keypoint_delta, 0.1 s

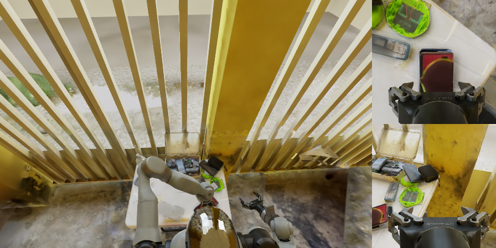R 361 1170 381, -28 59 76, 94 0 34, 102. L 114 1286 357, 12 99 5, 61 -4 -79, 98. Camera 1333, -2 76 65, 100 3 0

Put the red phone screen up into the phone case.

L501504500498501504503501496
